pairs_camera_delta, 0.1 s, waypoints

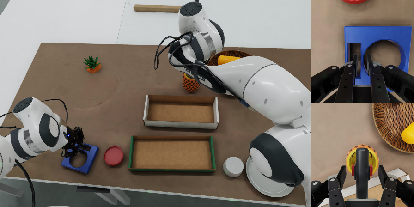R 168 -166 1021, 16 36 92, 89 35 -29, 62. L -314 197 990, 29 56 77, -29 82 -49, 20. Camera 949, -6 -52 -85

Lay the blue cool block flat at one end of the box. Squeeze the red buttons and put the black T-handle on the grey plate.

R: position x=+1 y=+1 z=+5 rotation rx=+0.4 ry=+0.1 rz=+1.3 grip=+1 | L: position x=+0 y=+0 z=+1 rotation rx=+0.1 ry=+0.3 rz=+0.0 grip=-1
